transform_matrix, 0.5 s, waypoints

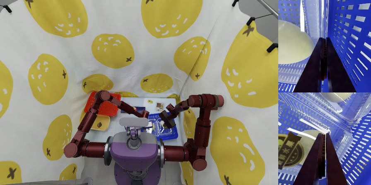R 320 -237 95, 10 24 -97, 77 60 23, 0. L 264 -64 67, 15 -8 -99, -18 98 -10, 0. Camera -116 -42 1310, 54 3 -84, 4 -100 -1
right matrix: -0.634 0.768 0.097 0.320 0.763 0.599 0.243 -0.237 0.128 0.228 -0.965 0.095; gripper: 0.000
left matrix: -0.973 -0.180 0.148 0.264 -0.192 0.978 -0.077 -0.064 -0.131 -0.103 -0.986 0.067; gripper: 0.000

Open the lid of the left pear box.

left matrix: -0.973 -0.180 0.148 0.264 -0.192 0.978 -0.075 -0.064 -0.131 -0.102 -0.986 0.067
